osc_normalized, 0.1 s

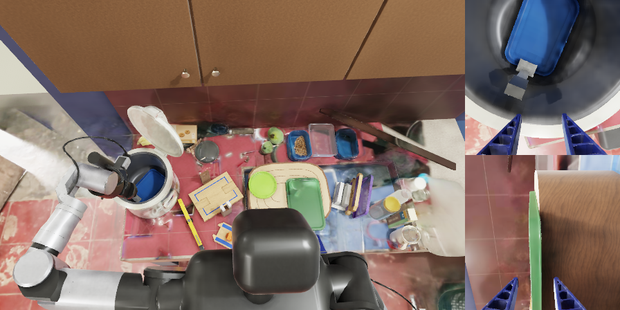R 175 -295 66, 100 0 -7, -7 0 -100, 34. L 349 424 248, 18 -6 -98, -26 -96 1, 39. Camera 8 49 1307, 41 -2 -91, -5 -100 -1

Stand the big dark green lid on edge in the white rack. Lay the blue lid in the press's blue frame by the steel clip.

[0.001, 0.010, 0.000, 0.007, -0.001, 0.006, 0.35, -0.009, 0.005, -0.012, 0.001, 0.004, 0.000, 0.23]
